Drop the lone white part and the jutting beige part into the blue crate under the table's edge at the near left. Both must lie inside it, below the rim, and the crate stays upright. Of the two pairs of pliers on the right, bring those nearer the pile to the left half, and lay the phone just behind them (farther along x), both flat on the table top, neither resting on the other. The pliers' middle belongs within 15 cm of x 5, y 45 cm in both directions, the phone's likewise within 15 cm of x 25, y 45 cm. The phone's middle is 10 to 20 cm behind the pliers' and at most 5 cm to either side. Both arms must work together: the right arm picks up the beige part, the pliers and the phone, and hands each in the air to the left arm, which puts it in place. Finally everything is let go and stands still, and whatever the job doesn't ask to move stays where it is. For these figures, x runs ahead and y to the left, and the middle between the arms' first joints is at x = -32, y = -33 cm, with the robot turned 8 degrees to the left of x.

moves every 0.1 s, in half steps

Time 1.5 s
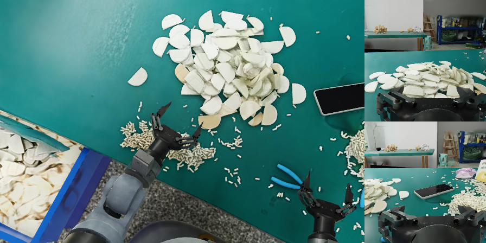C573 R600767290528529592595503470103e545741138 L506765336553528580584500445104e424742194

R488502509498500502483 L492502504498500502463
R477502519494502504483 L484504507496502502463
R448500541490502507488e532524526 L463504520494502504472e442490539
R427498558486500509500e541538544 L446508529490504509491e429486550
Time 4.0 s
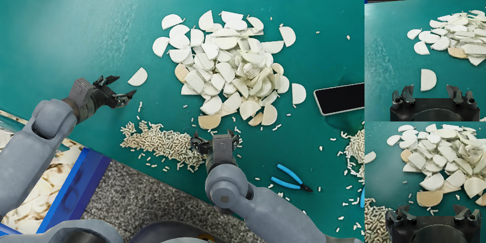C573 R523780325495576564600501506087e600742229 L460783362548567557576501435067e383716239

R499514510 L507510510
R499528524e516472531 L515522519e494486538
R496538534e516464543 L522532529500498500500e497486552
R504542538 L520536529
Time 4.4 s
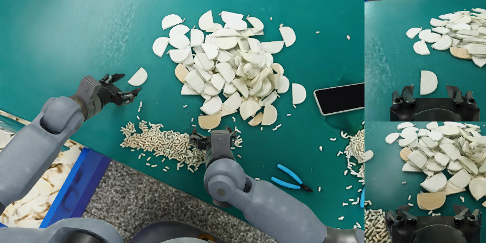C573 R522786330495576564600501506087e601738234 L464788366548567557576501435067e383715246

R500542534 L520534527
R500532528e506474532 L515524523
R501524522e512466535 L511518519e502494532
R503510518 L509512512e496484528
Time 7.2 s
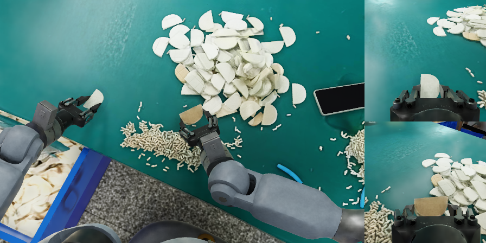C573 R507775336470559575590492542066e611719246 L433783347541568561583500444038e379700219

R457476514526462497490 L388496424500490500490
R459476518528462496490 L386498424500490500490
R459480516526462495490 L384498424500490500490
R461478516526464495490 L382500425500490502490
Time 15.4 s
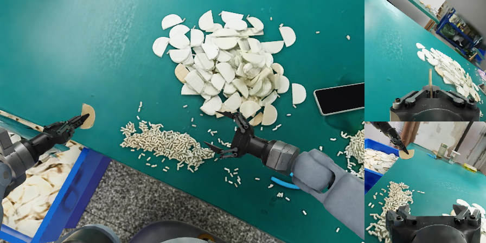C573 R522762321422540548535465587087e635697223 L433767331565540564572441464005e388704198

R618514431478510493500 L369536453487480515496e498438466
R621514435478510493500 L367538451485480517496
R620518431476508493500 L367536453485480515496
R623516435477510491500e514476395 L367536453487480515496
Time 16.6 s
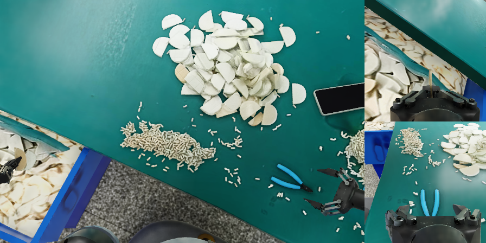C573 R589776284437570535549500587087e641681178 L377801309530567568591458502005e390697192

R512540493e500520506 L494516496
R500530502 L498506498
R498516504
R502508500
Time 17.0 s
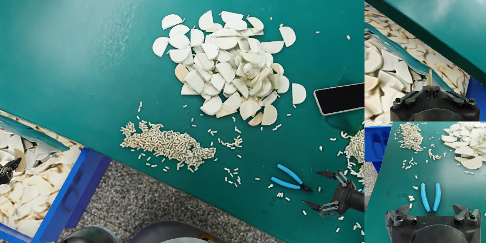C573 R589780284438570535549501587087e641684179 L377802308530567568591458503005e390697192

R504504498
R504502498
R504502498
R504502498
R504502498
R504502498
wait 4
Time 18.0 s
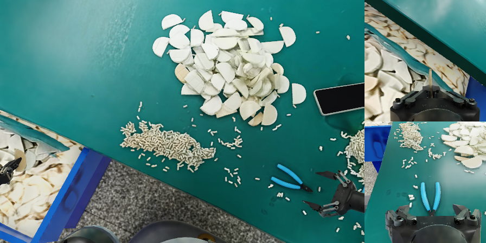C573 R589781284438570535549501587087e641684179 L377802308530567568591458502005e390697192

R494506504500500500485 L500500500500500500540
R488512507500500500485 L500500500500500500540
R477526513500498500489 L504494502502502502540
R469538518 L506490504502504502540
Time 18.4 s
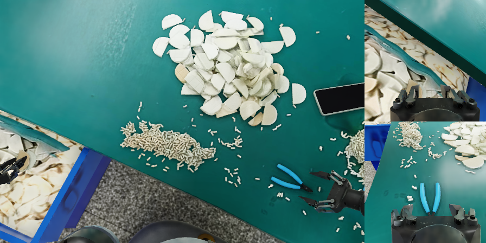C573 R586784286438570535549500587073e641686182 L377801309530567568591458501050e389697192

R465540518 L521464511508512504533
R469538516498498500500 L533442518514520507520
R477530511 L546424527519528509507
R482524509 L552418529519530511500
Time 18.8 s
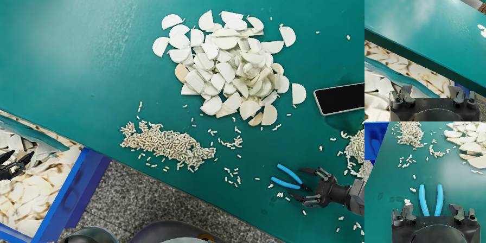C573 R581790289437570534548501588072e642689188 L385789313538562569592464482076e389693192

R490516505 L537436524515522509500
R492510502 L527458513510516503500
R496506502 L512480505504508502500
R496504500 L502494502
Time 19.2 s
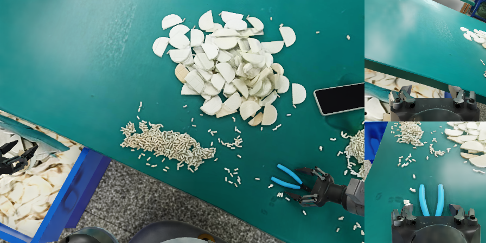C573 R580792290437570533548501588072e641690190 L390782316543558569590468471076e388690192

hold
hold
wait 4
R500500500500500500460
R500500500500500500460
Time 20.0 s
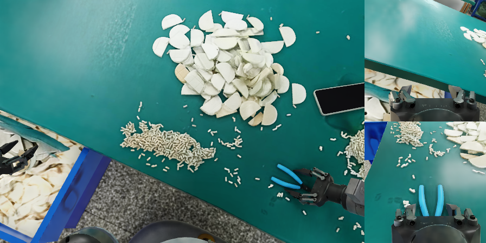C573 R579792290437570534548501588055e641690190 L389782315543559569590468471076e388690192

R500502498500500500460
R502504498500500498460
R502504498500500498460
R502504498500500498460
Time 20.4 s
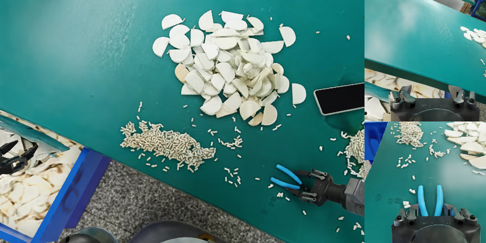C573 R579792290437570534548500588049e641690190 L389782315543559569590468471076e388690192

R504496498 L512496501502504502500
R504488496 L526492505506508504500
R494466502500498500490 L557482509512518505500
R483448511502496500490 L581476511516528507500
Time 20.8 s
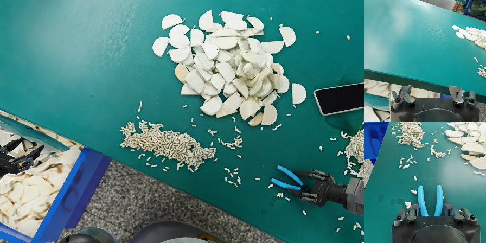C573 R579788290438571533547501588049e642689190 L397779316547556568588474461076e388690192

R454438529508490500490 L605470516523536509500
R430440538510484497490 L615468517525538511500
R401450550514478497490 L623466517525540511500
R387458561516476497490e492534573 L623464517525540511500
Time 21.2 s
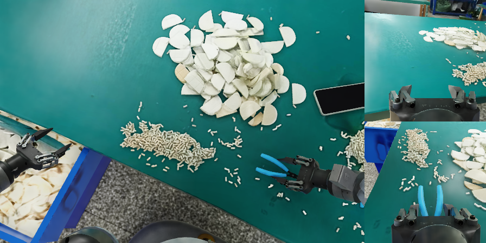C573 R563779298436571530537493593049e641690198 L419773319560550562575491435076e387691195

R379464561516474495490e485540585 L621464517525540511500
R377464561516474497490 L619464517525540511500
R377466561516476497490 L621462517525540511500e486522537
R385468565516476495490 L621464517525540511500e484524543
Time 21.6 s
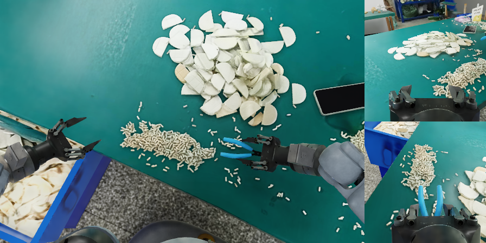C573 R538773310433570525518482597049e636697218 L443767323572546552554510416076e383694202

R387466564516476495490 L621462517527540511500
R388466566516476495490e446526603 L619462515527540511500
R388468566516476493490e438526602 L617466513523538511500
R385468565516476495490 L615468515523536511500
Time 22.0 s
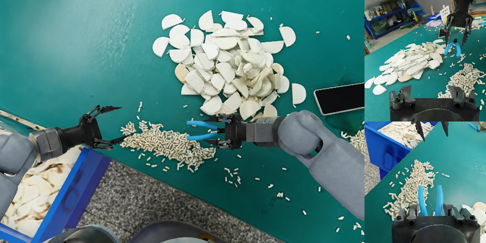C573 R513767323432570521499471596049e625701240 L467760326580545538527530408076e379697216

R399470558514478497490 L605482516518530507500
R413474555512482497490 L595494517512522505500
R444484541508488496490 L577510516506512504500
R466488528506492498490 L565518516502506500500
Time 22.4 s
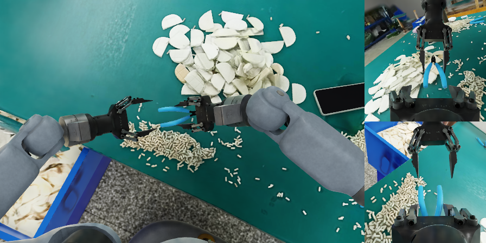C573 R497763332431570517487464592049e613700255 L485760330583545532514538409076e376698232

R489496517e487508511 L549524513
R498498504e496510500 L535520512e502510540
L520514507e503510522
R502496502 L512506505
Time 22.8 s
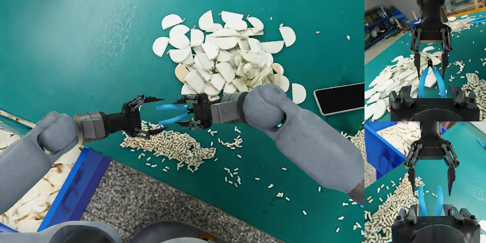C573 R495763333431570517486464592049e611701256 L491763332584545531513538408076e376699240

R502496502 L506502502
R502496502
R500496502
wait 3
L500500500500500500460
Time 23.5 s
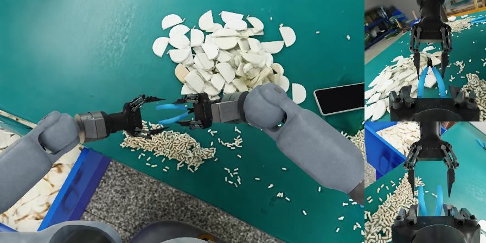C573 R496763333431570517486463592049e612701256 L492763332584545531513538408070e376699241

L500500500500500500460
L500500500500500500460
L500500502502500500460
L500500502502500500460
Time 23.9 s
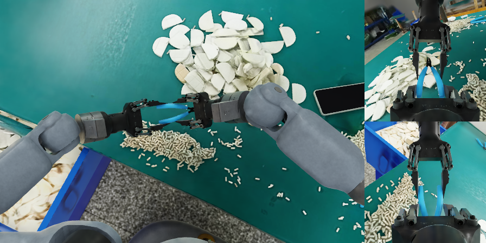C573 R496762333431570518486463592049e612701256 L492764332584545531513538408054e376699241

L498500502500500500460
hold
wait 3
R500500498500500500540
R500500498500500500540
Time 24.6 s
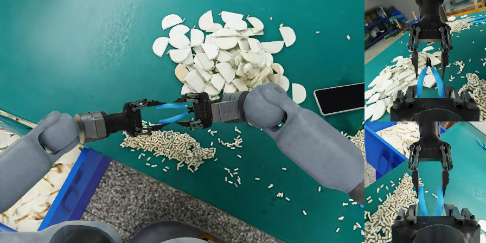C573 R496762333431570517486463592063e612701256 L492764332584545531513538408054e376699240

R512488497500500500540 L486502501500498500490
R524478497500502500530 L474502499500496500490
R544470499500510500517 L446510507496484496490
R556468497498518502509 L427512518494474494490
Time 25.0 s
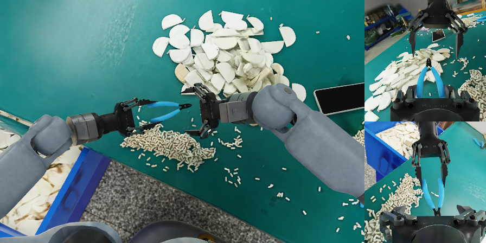C573 R501758332431570520490464593101e616700252 L484764334582544537521536409054e377701234

R564478502496532504500 L414518531492460492490
R564490506492544506500 L408520541489448491490
R562502504490550509500 L406522541487446491490
R563506508491554511500 L408520543489446489490
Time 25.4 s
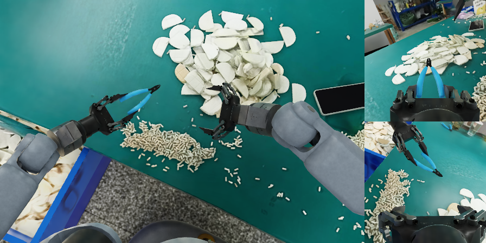C573 R515756334437568538524470592102e624703240 L464769344566543561556527421054e381705219

R562510506491556511500 L408518545489444489490e533540440
R562510506491556511500 L410520545489444489490
R560510505491554511500 L415514547491446488490
R562510506488556509500e531442488 L414518545489446489490
